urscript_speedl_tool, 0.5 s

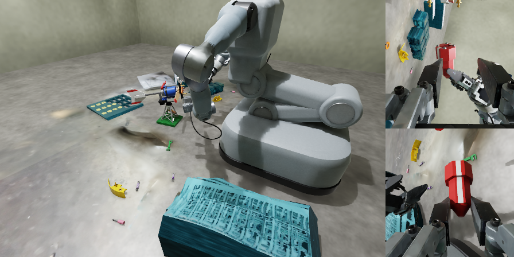R 61 473 1197, -50 64 -58, 10 71 70, 22. L 21 459 1121, -9 10 99, -23 -97 8, 38. Camera 770, 0 54 84, 100 -1 0

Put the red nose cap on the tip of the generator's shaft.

speedl(in_tool([0.025, 0.035, -0.009, -0.27, 0.05, -0.18]), a=5) # right
rq_move(255) # right
speedl(in_tool([0.026, 0.051, -0.101, 0.11, -0.04, 0.14]), a=5) # left
rq_move(159) # left
